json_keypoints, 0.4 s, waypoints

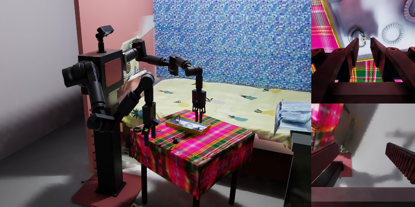R 451 -434 137, 2 0 -100, -1 -100 0, 86. L 608 114 63, 5 -2 -100, -91 41 -5, 24. Camera 930 -1681 847, -32 88 -34, 94 34 0
{"right": {"points": [448.7, -433.8, 257.0, 451.6, -380.7, 137.1, 450.7, -486.3, 136.9]}, "left": {"points": [602.1, 116.3, 183.2, 587.5, 123.4, 62.3, 627.5, 105.3, 64.4]}}

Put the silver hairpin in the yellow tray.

{"right": {"points": [448.8, -433.7, 257.2, 451.6, -380.6, 137.3, 450.9, -486.2, 137.1]}, "left": {"points": [602.9, 117.0, 206.9, 588.5, 123.8, 85.9, 629.4, 105.6, 88.3]}}
